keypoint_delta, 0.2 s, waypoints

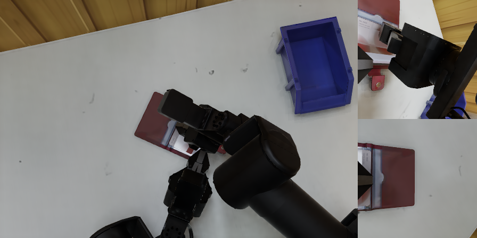R 11 925 159, -44 88 20, 40 -1 92, 0. L 45 921 91, 30 53 79, 93 0 -36, 0. Camera 954, 0 98 19, 100 0 0

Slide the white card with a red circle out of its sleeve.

R496506499501501496501502496 L500500500500500500500500500
